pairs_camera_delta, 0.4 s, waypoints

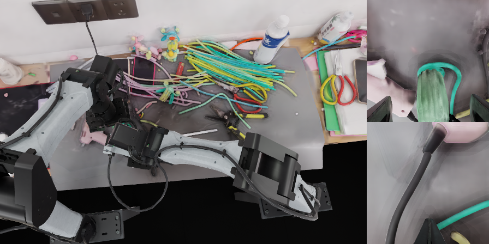R -148 96 786, -38 20 90, 14 -95 27, 0. L -208 5 764, 2 36 93, 96 -28 8, 70. Camera 800, 0 -27 -96

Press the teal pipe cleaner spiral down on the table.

R: position x=+2 y=-10 z=-34 rotation rx=+0.3 ry=-0.8 rz=+0.2 | L: position x=-1 y=-16 z=-41 rotation rx=+0.8 ry=+0.3 rz=-0.3 grip=+1
